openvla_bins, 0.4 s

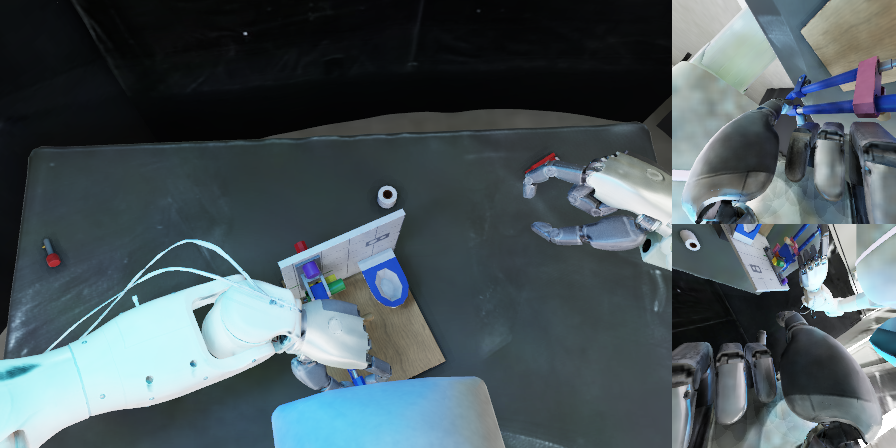R 248 -18 745, -78 23 59, 20 97 -12, 31, tips -43 -75 199, -39 -113 198, -20 -77 98, -1 -80 91, 17 -86 81. L 35 229 851, 24 65 72, 90 -42 9, 12, tips -41 87 192, -42 108 192, -20 75 101, 1 78 94, 18 84 83. Camera 1037, 0 -33 -94

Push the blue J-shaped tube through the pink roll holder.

128 128 128 128 128 128 89 128 128 128 128 128 128 128 128 128 128 128 128 128 128 128 127 127 129 128 128 128 0 128 128 128 128 128 128 128 128 128 128 128 128 128 128 128
